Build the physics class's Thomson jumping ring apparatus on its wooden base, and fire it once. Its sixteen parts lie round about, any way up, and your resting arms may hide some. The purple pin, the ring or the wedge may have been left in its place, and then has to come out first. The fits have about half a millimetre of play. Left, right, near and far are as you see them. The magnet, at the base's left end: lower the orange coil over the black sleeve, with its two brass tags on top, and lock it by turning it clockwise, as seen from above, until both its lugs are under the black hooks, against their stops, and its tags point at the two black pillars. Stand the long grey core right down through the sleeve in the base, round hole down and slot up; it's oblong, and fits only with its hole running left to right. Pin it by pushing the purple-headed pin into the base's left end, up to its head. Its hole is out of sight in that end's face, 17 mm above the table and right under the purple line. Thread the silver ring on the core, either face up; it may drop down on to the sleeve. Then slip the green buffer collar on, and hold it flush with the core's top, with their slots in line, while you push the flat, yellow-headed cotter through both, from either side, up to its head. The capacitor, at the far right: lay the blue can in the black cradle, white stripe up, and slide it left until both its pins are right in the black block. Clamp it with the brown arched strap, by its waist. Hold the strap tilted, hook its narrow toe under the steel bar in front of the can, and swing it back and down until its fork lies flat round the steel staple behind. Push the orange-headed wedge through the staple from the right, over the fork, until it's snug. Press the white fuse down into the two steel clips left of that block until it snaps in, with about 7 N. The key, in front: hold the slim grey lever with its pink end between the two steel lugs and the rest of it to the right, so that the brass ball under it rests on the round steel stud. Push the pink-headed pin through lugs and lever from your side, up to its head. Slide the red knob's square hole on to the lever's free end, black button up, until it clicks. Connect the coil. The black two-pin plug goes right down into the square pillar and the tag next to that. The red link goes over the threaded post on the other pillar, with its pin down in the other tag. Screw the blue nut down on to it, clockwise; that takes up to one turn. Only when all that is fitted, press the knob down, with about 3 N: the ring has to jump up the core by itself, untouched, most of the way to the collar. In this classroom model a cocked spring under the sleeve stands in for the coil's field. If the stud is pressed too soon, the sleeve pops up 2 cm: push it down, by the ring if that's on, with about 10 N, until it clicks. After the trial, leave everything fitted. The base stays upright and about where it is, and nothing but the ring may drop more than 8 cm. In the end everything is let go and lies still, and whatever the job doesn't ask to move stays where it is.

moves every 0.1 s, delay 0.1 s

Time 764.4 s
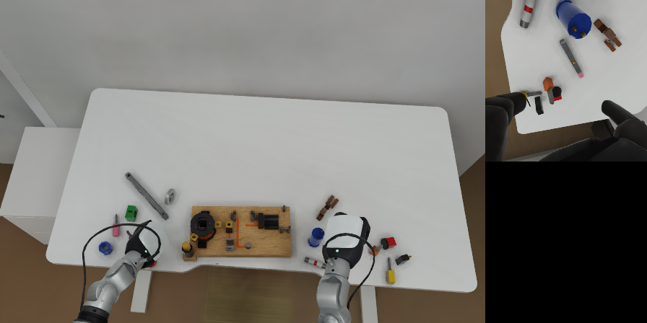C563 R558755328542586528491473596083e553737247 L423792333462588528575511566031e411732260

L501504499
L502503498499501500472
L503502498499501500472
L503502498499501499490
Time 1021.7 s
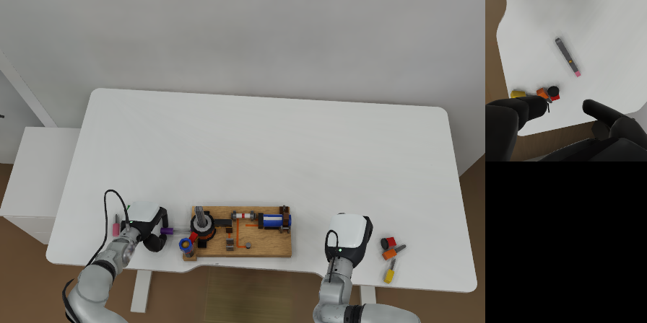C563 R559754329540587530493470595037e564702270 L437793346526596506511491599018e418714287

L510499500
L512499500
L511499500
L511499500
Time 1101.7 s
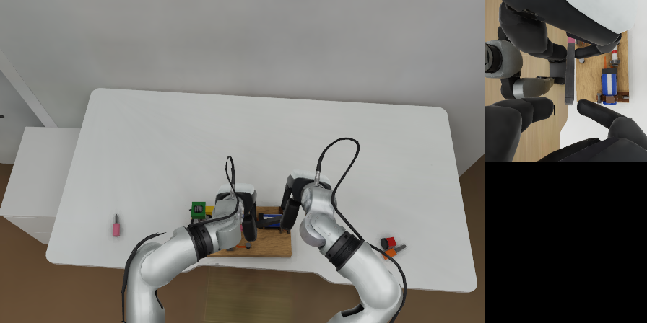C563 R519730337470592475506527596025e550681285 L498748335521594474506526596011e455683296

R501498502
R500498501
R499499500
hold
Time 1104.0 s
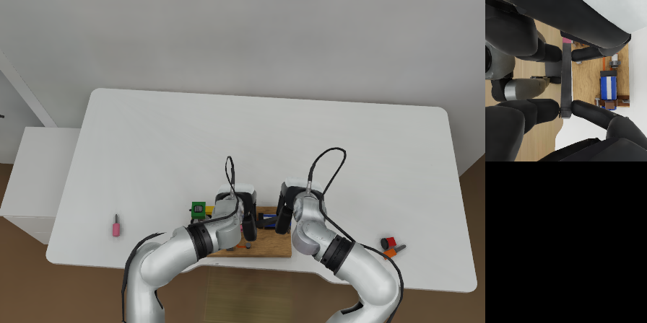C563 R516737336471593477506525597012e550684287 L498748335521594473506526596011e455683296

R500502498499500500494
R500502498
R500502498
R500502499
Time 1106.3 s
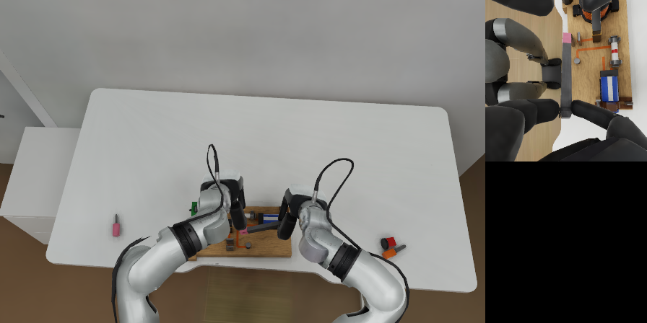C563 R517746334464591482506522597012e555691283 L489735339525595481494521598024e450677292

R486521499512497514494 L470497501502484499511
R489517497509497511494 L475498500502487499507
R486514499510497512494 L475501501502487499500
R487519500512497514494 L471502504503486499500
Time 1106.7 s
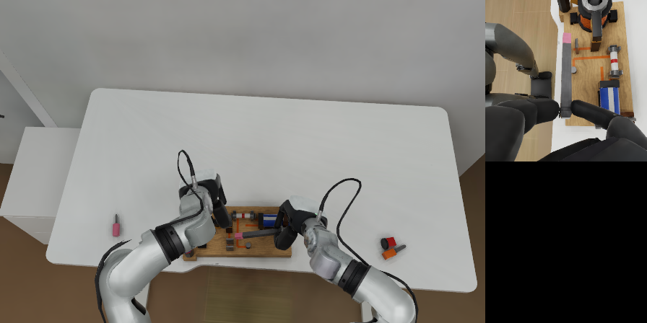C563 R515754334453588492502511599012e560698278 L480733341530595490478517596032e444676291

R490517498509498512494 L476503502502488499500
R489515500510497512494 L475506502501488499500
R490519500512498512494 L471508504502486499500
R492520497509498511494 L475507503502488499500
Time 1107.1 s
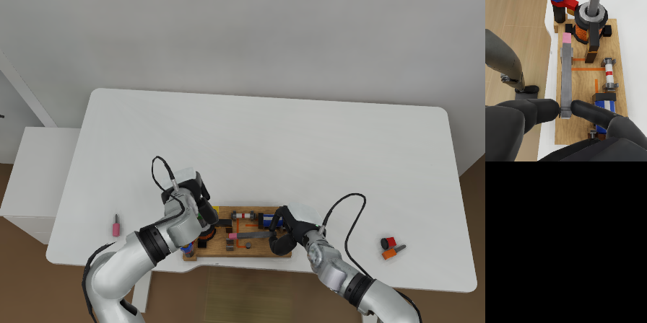C563 R514764333440580502502499600012e563704273 L467734344532595502458512590032e437678290

R493515498507498508494 L475508503502488499500
R492514498506498508494 L472509505503487499500
R493514497504498506494e500519494 L476509504502489499500
R496512497502499504494e499515495 L476510504502489499500
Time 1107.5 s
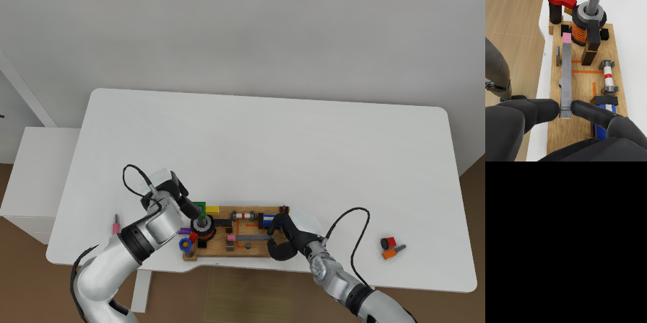C563 R512770333435575506501493600012e563710271 L458736346533594511445509583032e432681289

R497508499 L472511507503487498500
R496504500 L475511506503488498500
R496503498 L476512507503488498500
R496502496 L474514508504487499500
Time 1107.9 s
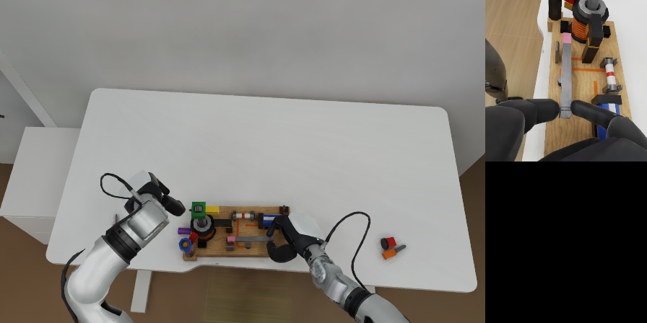C563 R512772334434575508501491600012e563713270 L448738349531593521433506574032e427684289

R496501495 L475514507503488499500
R496501495 L474516507503488499500
R495501495 L472517508504487499500
R496501495 L475517507503488499500
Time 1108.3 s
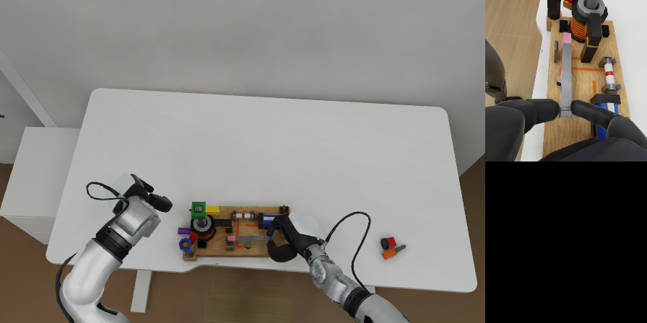C563 R512772333434575508501491600012e563713270 L435744353527591532420502559032e424689288

R496501495 L475517506504487499500
R497500497 L472520506504486499500
R498500498 L478518505503488499500
L478519504503487499500e495523503
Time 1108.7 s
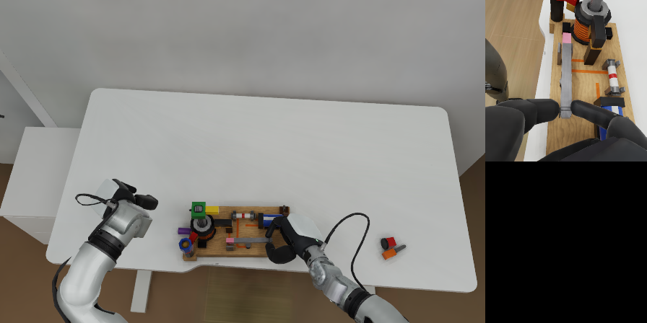C563 R511772333433574507500491600012e563713270 L425750355520589541411500545032e421695288

L475522503504485500500e494527503
L483516504504488499500
L483511506506488500500
L480519501504485500500
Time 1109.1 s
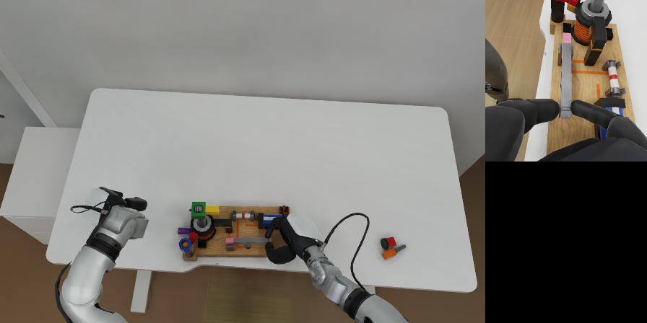C563 R511772332433574507500491600012e563713270 L415758356510588547404496528032e420702289

L486519499503488499500
L488519496503487499500
L487522492502485499500
L491519492501488499500
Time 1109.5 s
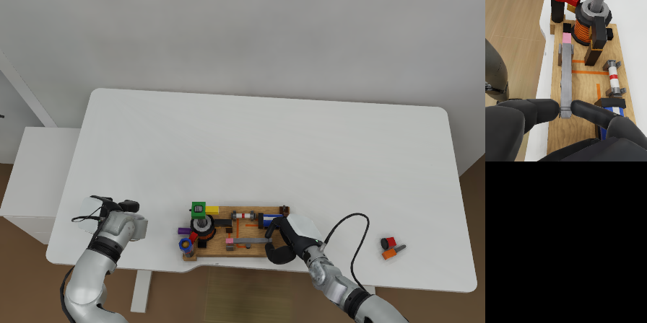C563 R511772332433574507500491600012e563713270 L408766353500587549401495509032e420710289

L493517491501488499500
L493522486501486499500
L496524485500488498500
L498520488501490498500
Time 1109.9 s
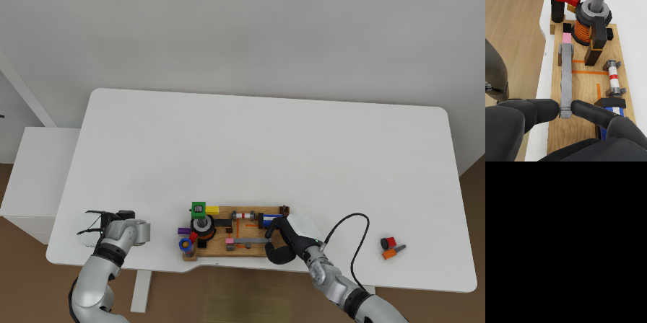C563 R511772332433574507500491600012e563713270 L404773348492587549400494495032e420716288

L500519490500491499500
L501520490500492499500
L501518493500494499500e506519498
L501517495500497498500e506518498
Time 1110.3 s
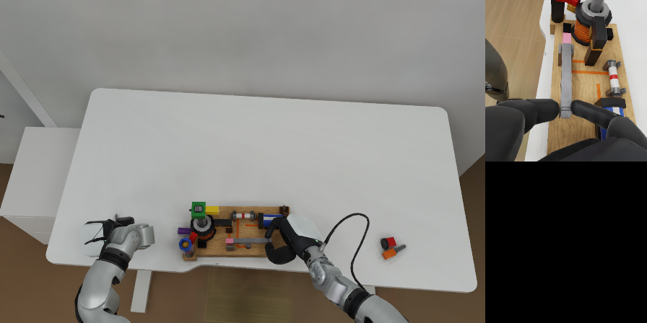C563 R511772332433574507500491600012e563713270 L403779345487587548402494483032e421722288

L501513499500498499500
L500508501
L503508500
L503508500
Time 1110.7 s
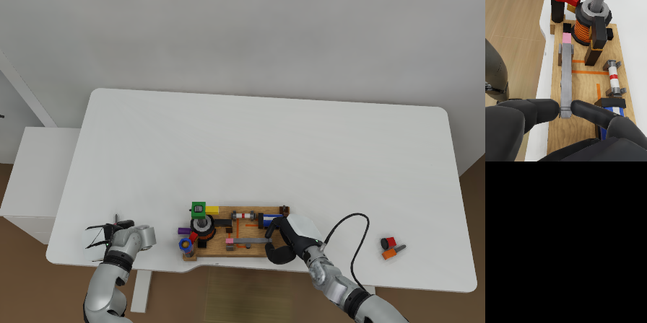C563 R511772332433574507500491600012e563713270 L402783345485587548402495479032e423726288

L505510501e506510500
L505512502e507511500
L503510502
L501504502
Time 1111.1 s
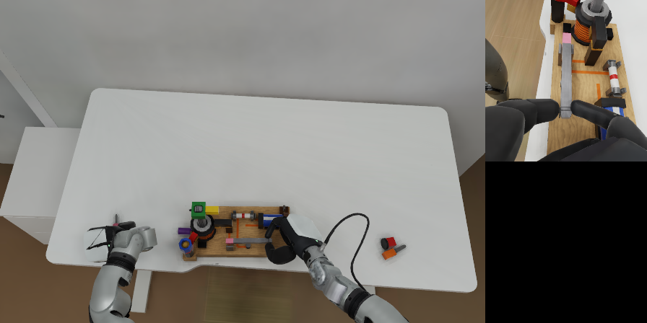C563 R511772332433574507500491600012e563713270 L402785345486587548402495479032e424728288

L504504500
L506503500
L506503501
L507503501
L506503501
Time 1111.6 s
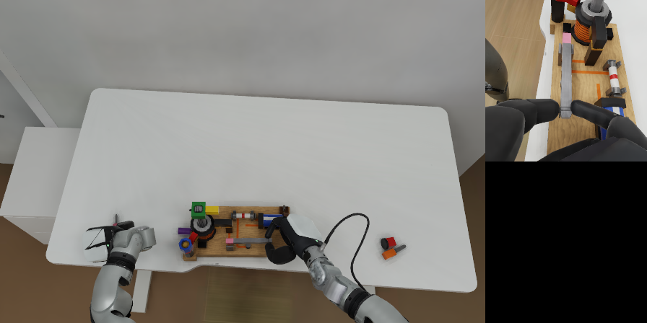C563 R511772332433574507500491600012e563713270 L402786345486587548402495479032e425728288

L505502501
L504502500
L502502499
hold
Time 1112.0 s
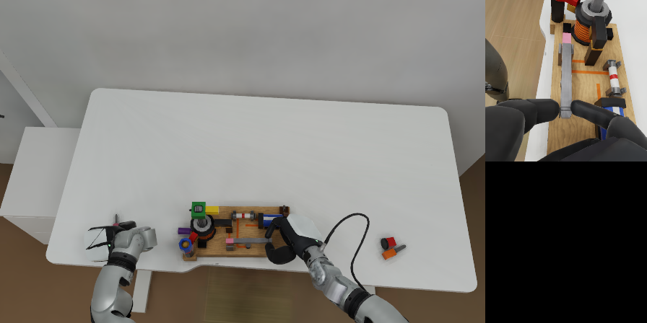C563 R511772332433574507500491600012e563713270 L403786345487587548402496481032e425728288

hold
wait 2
L499510504
L498518507
L494518507
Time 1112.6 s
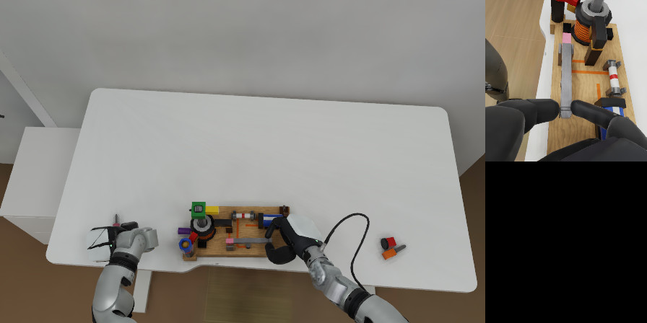C563 R511772332433574507500491600012e563713270 L404790346489587547402497482032e427729289

L490512507
L491508508
L492503506
L492499502500498502489
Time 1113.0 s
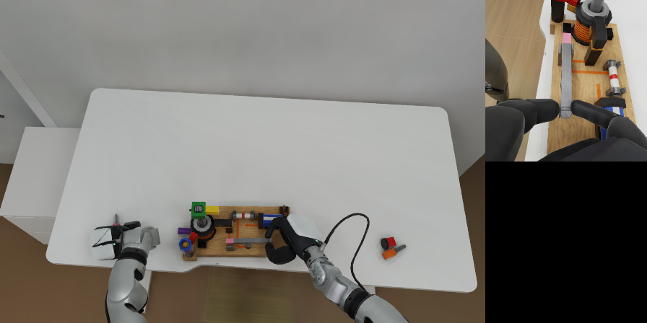C563 R511772332433574507500491600012e563713270 L403794349488587547402497481032e433729292

L495498501500499502489
L496498501
L497497501
L497497501
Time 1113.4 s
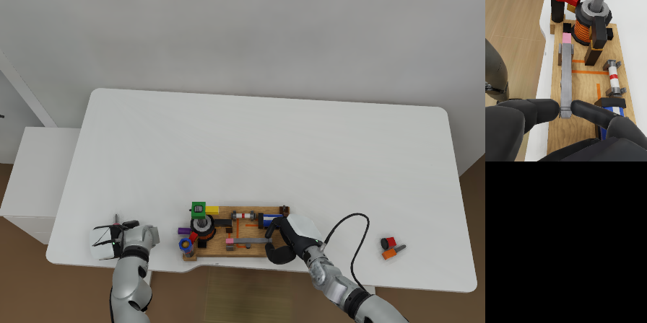C563 R511772332433574507500491600012e563713270 L402795349487587547402497480028e435729293

L498498501
L499501500
L499502501
L500502502
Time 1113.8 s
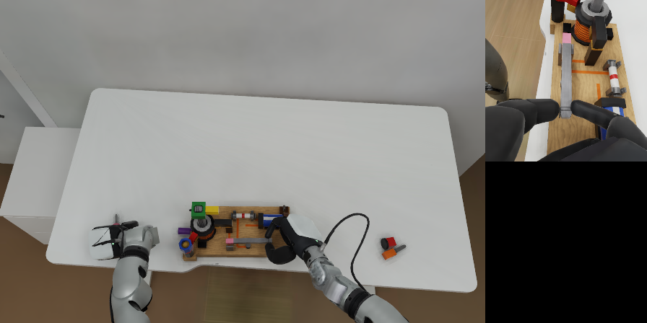C563 R511772332433574507500491600012e563713270 L402795349486587547402495480028e435729293

hold
hold
hold
L501502499500500499475
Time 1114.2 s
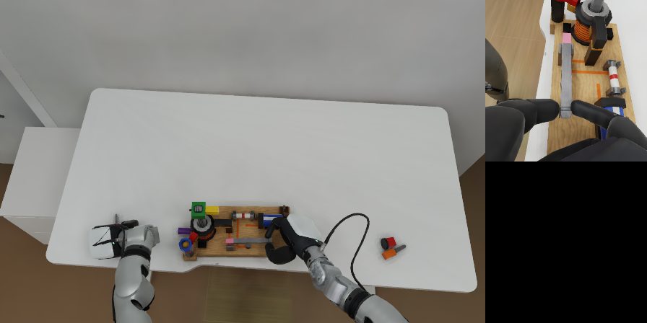C563 R511772332433574507500491600012e563713270 L402795349486587548402495480023e436729294

L501501499500500499475
L500501499500500500488
L500501499499500500488
L500501499499500500488
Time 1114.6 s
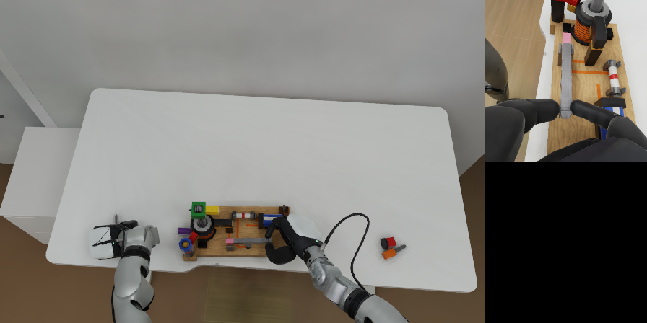C563 R511772332433574507500491600012e563713270 L402795349486587548402495480018e436729294

hold
hold
L500499499
L500498500
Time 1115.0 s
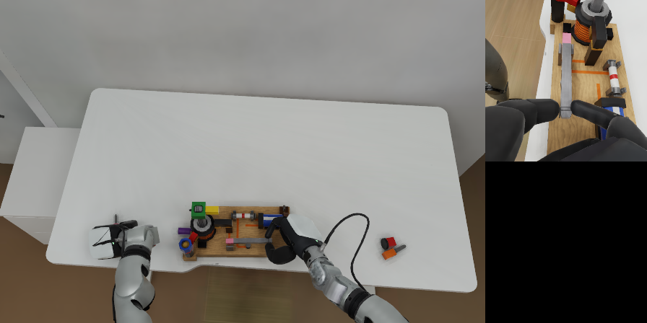C563 R511772332433574507500491600012e563713270 L402795349486587547402495481017e436729294

L501495500
L500492500
L502491502
L503492502
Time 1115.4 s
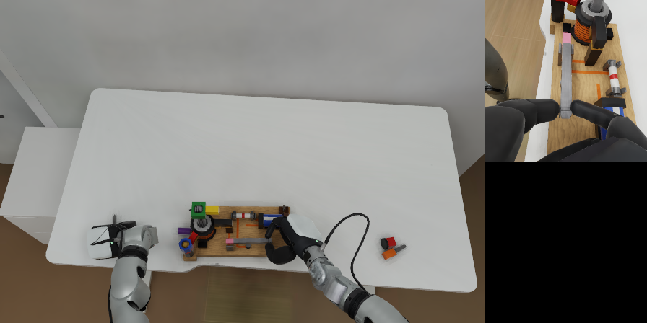C563 R511772332433574507500491600012e563713270 L402793349486587547402494482017e433728293

L502494501
L501496501
L501498501
hold
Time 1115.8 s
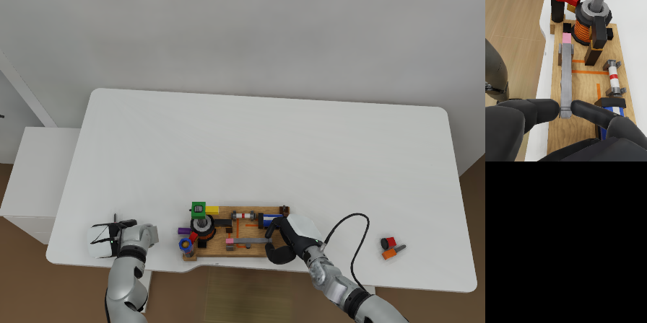C563 R511772332433574507500491600012e563713270 L402792349486587547402494482017e433729292

hold
L508500496501494499490
L514501491501490499490
L513500493502491499490
L513499495502493499490
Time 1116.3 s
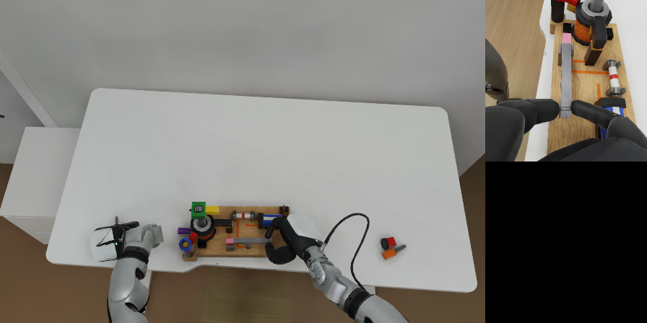C563 R511772332433574507500491600012e563713270 L405792346482587545404494473017e433730292

L513499496501494499490
L513500495501494499490
L511500496501494499490
L509500497501495499490
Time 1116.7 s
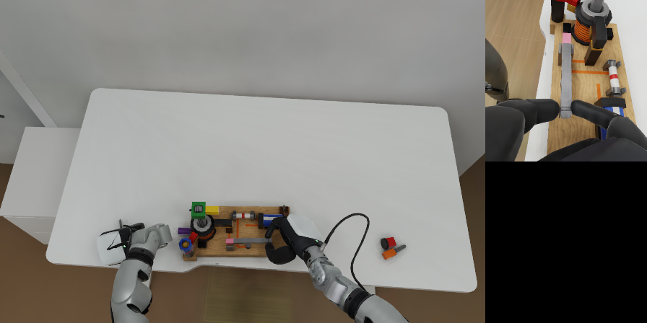C563 R511772332433574507500491600012e563713270 L409792344479587544406494467017e434731292

L506503499501497499490
L502506500
L501507500
L499506501
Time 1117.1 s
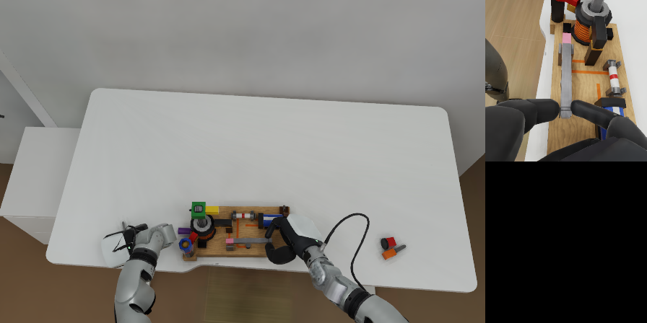C563 R511772332433574507500491600012e563713270 L410794343480588544407496465017e436732292

L499502502
L499500502
L501500502
L501500502
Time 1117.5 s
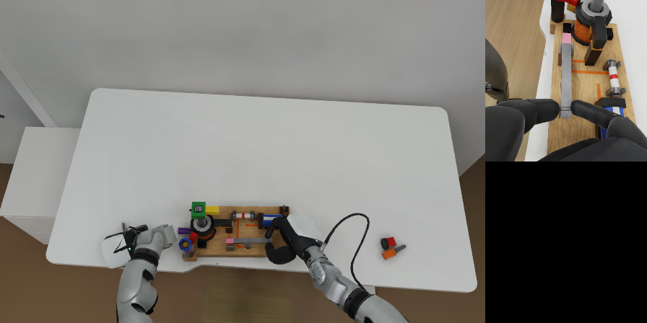C563 R511772332433574507500491600012e563713270 L409795343479587544407495464017e437732292

L501500502
L501500502
L501500502
L501500502
L501500501
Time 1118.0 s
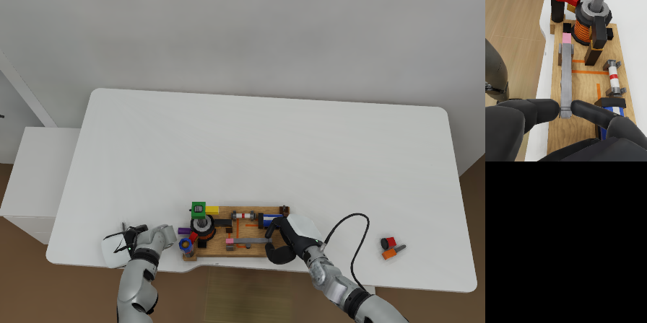C563 R511772332433574507500491600012e563713270 L409795343478587544407495465017e437732292

hold
hold
hold
hold
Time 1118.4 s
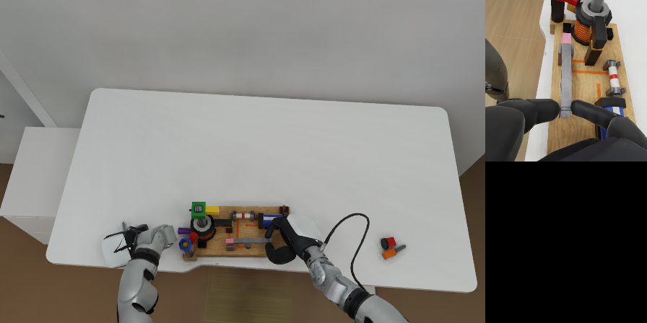C563 R511772332433574507500491600012e563713270 L410795344479587545406495465017e437732292

L500500500500500500521
L499500500500500500521
L499500500500500500510
L499500500500499500505
hold
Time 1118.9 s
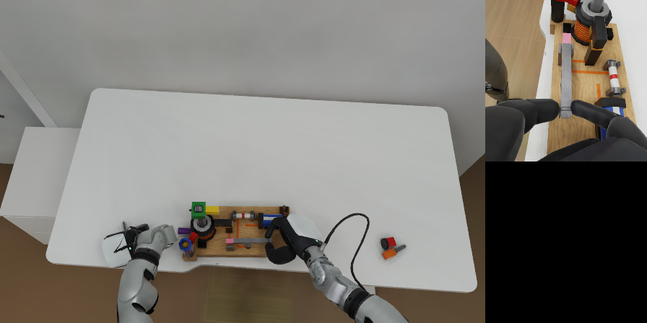C563 R511772332433574507500491600012e563713270 L410795344479587545406496465025e437732292

hold
hold
hold
L499494502
L500489505
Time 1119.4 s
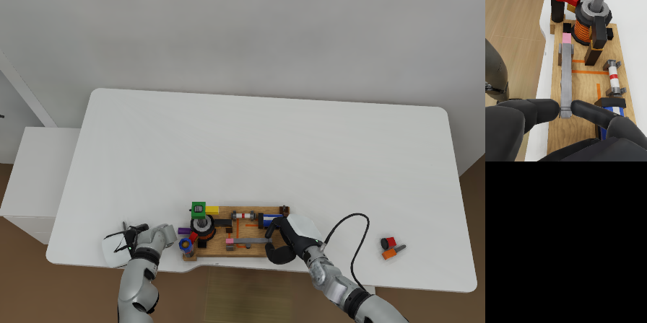C563 R511772332433574507500491600012e563713270 L409795344479587544407495464026e437731293

L501485507
L502484508
L503485507
L501485507
